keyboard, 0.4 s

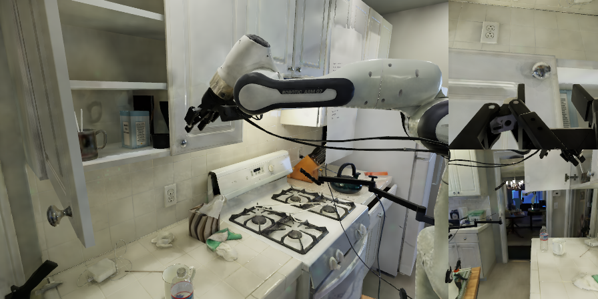R -100 109 807, -54 71 44, -63 0 -78, 56. Camera 667, 0 22 98, 100 0 0

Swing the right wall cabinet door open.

> a28 f39 w21
